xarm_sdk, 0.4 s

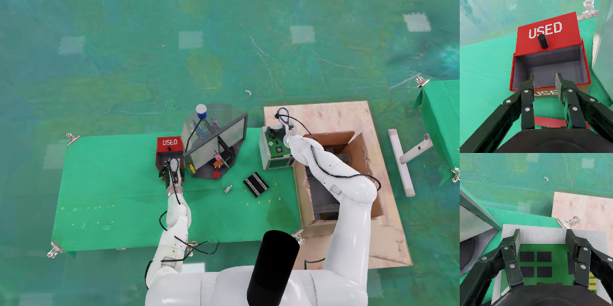R 689 -166 220, 64 11 -76, 16 -99 0, 65. L 561 347 104, 75 24 -61, 6 -95 -30, 31. Camera 53 59 1468, 38 0 -93, -2 -100 -1
right.set_servo_cartesian([688.9, -165.5, 220.2, -179.6, -40.1, 9.2])
right.set_gripper_position(572)
left.set_servo_cartesian([561.3, 347.0, 104.4, -153.9, -47.1, -16.0])
left.set_gripper_position(274)

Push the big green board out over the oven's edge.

right.set_servo_cartesian([669.8, -170.6, 216.8, -180.2, -39.7, 12.2])
right.set_gripper_position(576)
left.set_servo_cartesian([517.7, 304.8, 86.4, -142.1, -49.5, -29.3])
left.set_gripper_position(285)
